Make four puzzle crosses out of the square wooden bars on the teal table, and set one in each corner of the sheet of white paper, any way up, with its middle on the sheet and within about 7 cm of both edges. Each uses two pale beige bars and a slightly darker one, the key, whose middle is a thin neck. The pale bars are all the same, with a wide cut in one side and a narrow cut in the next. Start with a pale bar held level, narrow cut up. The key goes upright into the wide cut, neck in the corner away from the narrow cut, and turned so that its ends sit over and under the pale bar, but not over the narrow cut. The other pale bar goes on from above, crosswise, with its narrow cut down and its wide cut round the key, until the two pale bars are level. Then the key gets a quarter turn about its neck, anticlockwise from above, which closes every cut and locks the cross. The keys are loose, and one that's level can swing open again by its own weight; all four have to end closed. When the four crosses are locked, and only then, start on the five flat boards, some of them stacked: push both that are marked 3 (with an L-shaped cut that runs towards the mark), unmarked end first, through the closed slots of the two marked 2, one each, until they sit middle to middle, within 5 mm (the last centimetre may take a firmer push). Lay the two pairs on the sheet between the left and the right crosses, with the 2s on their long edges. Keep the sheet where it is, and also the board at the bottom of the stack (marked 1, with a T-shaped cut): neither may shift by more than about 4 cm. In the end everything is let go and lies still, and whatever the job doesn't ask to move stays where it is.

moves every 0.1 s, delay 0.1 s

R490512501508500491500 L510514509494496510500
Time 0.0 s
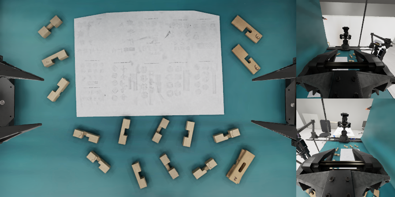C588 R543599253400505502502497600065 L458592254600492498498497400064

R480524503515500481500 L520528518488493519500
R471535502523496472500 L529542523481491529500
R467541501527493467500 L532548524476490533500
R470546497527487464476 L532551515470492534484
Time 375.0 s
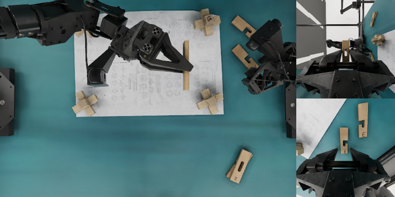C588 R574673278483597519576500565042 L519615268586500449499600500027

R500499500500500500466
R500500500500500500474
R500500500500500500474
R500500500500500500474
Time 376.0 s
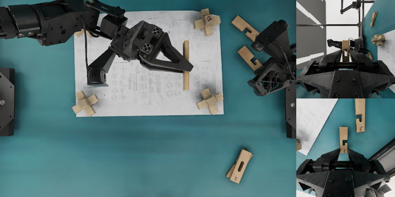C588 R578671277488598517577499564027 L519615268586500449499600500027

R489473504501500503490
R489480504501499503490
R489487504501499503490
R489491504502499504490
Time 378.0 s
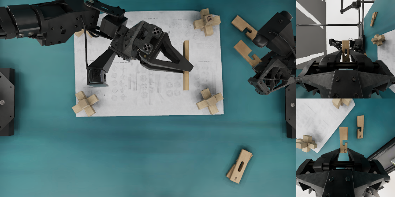C588 R569658278479596519570501571027 L519615268586500449499600500027

R452436484507475511490
R455433479507475512490
R460434476507476512490
R463436474507477511490
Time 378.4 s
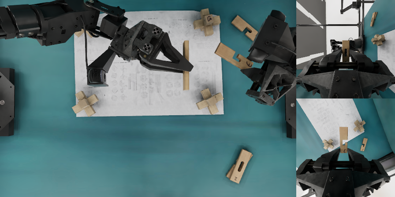C588 R553636274461590519545501589027 L519615268586500449499600500027

R466456477504484507490
R467474482502491505490
R479490490501497502490
R489496494
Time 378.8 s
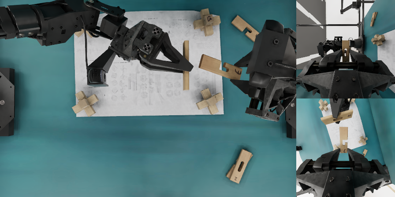C588 R542622268451586516529499596027 L519615268586500449499600500027

R496498497
R497498498
R498499498
R498498498
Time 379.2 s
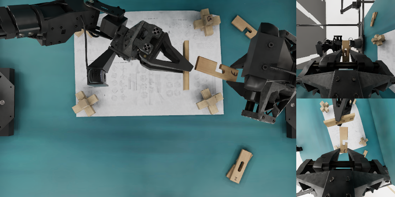C588 R540622267451585516529499596027 L519615268586500449499600500027

R498499498
hold
hold
hold
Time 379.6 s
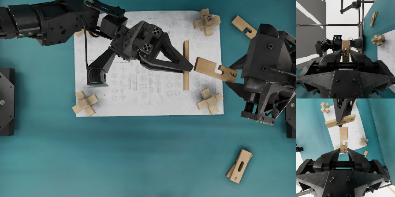C588 R539622267450585516529499596027 L519615268586500449499600500027

hold
R497498499499500501490
R494498497499500502490
R492498497
R492499498
R494498499
R496499500
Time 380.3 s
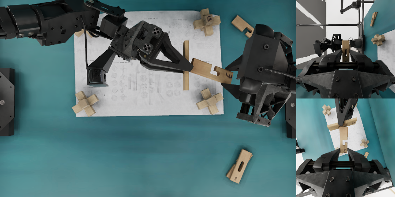C588 R537621266449584515529500596027 L519615268586500449499600500027

R498500500
hold
R498501500
R498502500
R498503500
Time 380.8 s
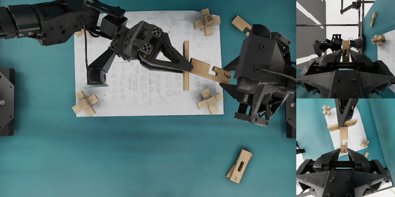C588 R536621266449585515529500596027 L519615268586500449499600500027

R498504500
R499500499499500495490
R500496498497500489490
R501490497496500484490
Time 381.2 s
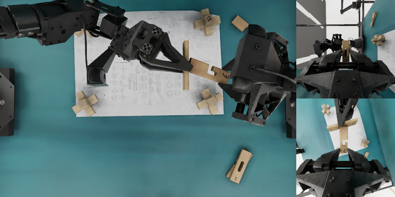C588 R536622266452587515529500596027 L519615268586500449499600500027

R501487497495500482490
R502487497495500483490
R502488495495499484490
R501491496497500491490 L499500502
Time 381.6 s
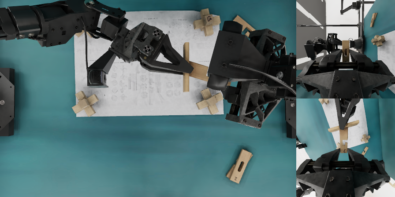C588 R536618264471595509529499596027 L519615267586500448499600500027

R501494495499499496490 L499500503
R501497496 L499500504
R501497496 L499500502
R500498496 L499500503
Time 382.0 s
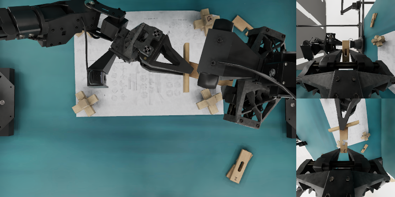C588 R536616264477597508529499596027 L519615267585500448500600500027

R500498496 L499500503
R501498496 L500500503
R501498496 L500500503
R500498496 L500500502
R500498497 L500500502
R501499497 L500500502
R500499497 L500500502
R500499497 L500500502
R500499497 L500500502
R500499498 L500500502
R500499498 L500500502
L500500502
L500500502
R500500501500497500490 L500500502
R499500503500494500490
R498501508499489500490 L500500502
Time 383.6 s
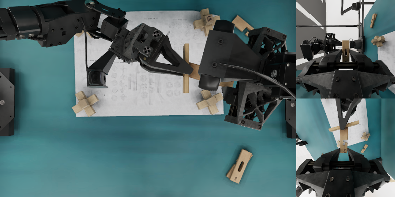C588 R536616264476597508527499596027 L519615267585500447500600500027

R497500512499486500490 L500500503
R495501514499486500490 L500500503
R493501514499487500490 L500500503
R492502513499491500490 L500500503
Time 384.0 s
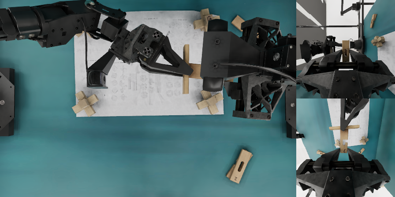C588 R535615267475597503506499600027 L519615267585500447500600500027

R493503511499494499490 L500500503
R495503508
R497503506
R499503505
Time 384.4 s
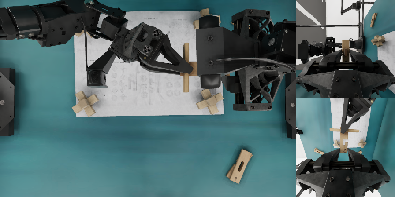C588 R534615269474597501499499600027 L519615267585500448500600500027

R499503504
R499504504
R499504504
R500503504
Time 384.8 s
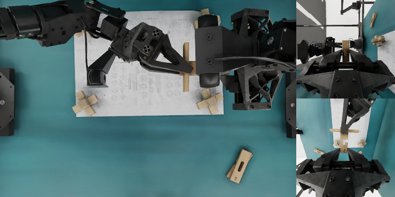C588 R534615269475597501500499600027 L519616268586500448499600500027

R500502503
R500502502
R501502501 L500499498
R501502501 L500499498
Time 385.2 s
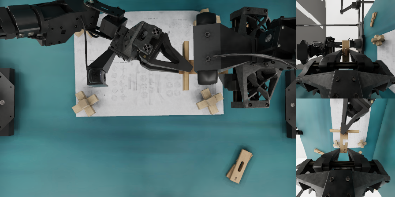C588 R533615270475597500500500600027 L519616268586501449499600500027

R501502501 L500499498
L500499498
L500499498
L500499498
L500499498
L500499498
R496500501499500504490 L501499498
R491500500499499507490 L501499498
R488500500499499506490 L500500498
R488499500500499503490 L500500498
R488499500
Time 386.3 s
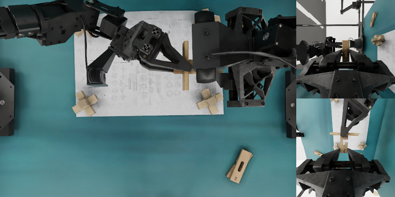C588 R531616270470595499500501600027 L519616268586501449499600500027

R486497500
R486496500
R487495499 L501499498
R488494499 L501499497
